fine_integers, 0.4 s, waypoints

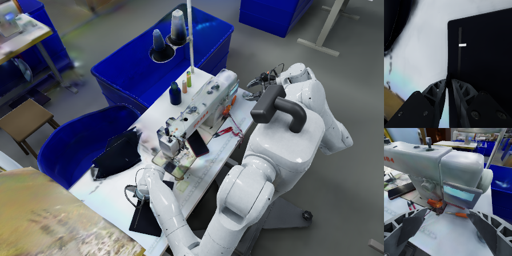R 250 -404 156, 76 31 -57, 37 -93 -2, 79. L 388 301 21, 33 13 -94, -86 -37 -35, 9. Camera -29 470 1091, 34 -47 -82, -82 -57 -1
24950,-40413,15626,-25846,-4892,-13410,7880,38841,30127,2071,-23675,15532,-2999,874

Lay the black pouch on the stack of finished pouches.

24950,-40413,15626,-25846,-4892,-13410,7880,40607,28616,11424,-21056,15081,-5042,0
